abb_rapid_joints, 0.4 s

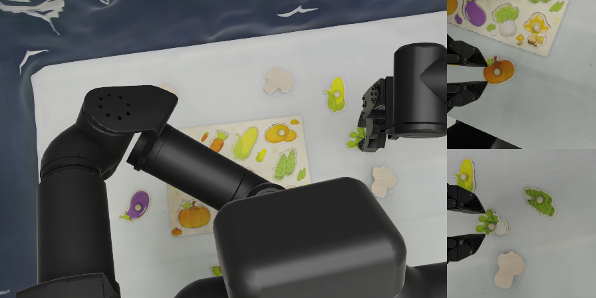R joints -98 -55 126 -125 117 -61 -7, 295 -251 53, 0 0 -100, -98 18 0, 34. L joints -72 4 -119 -120 137 34 77, 78 -38 54, 0 0 -100, -94 -34 0, 25. Camera 78 65 1139, 21 -3 -98, -13 -99 0
T_ROB_R: MoveAbsJ [-97.6,-54.6,126.3,-125.4,117.3,-60.9,-6.6], vmax, fine, tool0;
T_ROB_R: g_MoveTo 34.2;
T_ROB_L: MoveAbsJ [-71.6,3.9,-118.9,-120.1,137.4,34.3,76.7], vmax, fine, tool0;
T_ROB_L: g_MoveTo 25.1;

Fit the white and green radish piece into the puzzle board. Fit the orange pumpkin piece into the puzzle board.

T_ROB_R: MoveAbsJ [-95.6,-54.2,127.4,-123.5,119.4,-58.8,-6.4], vmax, fine, tool0;
T_ROB_R: g_MoveTo 34.3;
T_ROB_L: MoveAbsJ [-70.4,2.6,-119.5,-116.0,135.2,35.6,74.4], vmax, fine, tool0;
T_ROB_L: g_MoveTo 26.2;
